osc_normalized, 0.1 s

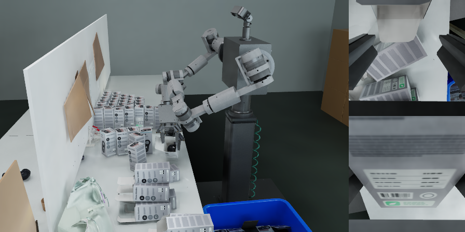R 344 21 88, 3 12 -99, 98 -21 0, 69. L 365 136 189, -6 14 -99, -98 20 9, 63. Camera 502 1778 935, -9 -94 -34, -100 10 0

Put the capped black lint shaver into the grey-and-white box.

[0.000, 0.000, 0.000, 0.000, 0.000, 0.000, -0.76, 0.004, 0.019, 0.034, 0.000, 0.000, 0.000, -0.69]
